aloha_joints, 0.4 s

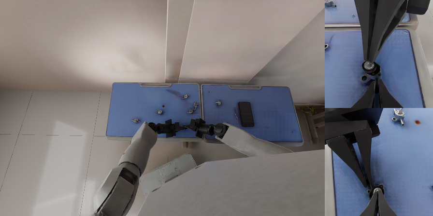R joints 24 -31 21 82 0 5 20, 313 -208 32, 55 54 -64, 74 -67 7, 2. L joints 19 3 -61 -34 -8 -36 47, 324 -172 7, -30 -84 -45, -92 38 -9, 5. Torso joints -47. Base. Head -26 70. Camera 180 29 975, 31 -15 -94, -43 -90 0
[0.334, 0.055, -1.073, -0.602, -0.144, -0.628, 0.827, 0.06, 0.415, -0.533, 0.360, 1.424, -0.006, 0.094, 0.345, 0.02, -0.047, 0.000, 0.000, 0.000, -0.454, 1.226]

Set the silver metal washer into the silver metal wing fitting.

[0.333, 0.055, -1.075, -0.608, -0.145, -0.626, 0.831, 0.03, 0.419, -0.530, 0.353, 1.402, -0.021, 0.159, 0.355, 0.00, -0.047, 0.000, 0.000, 0.000, -0.454, 1.226]
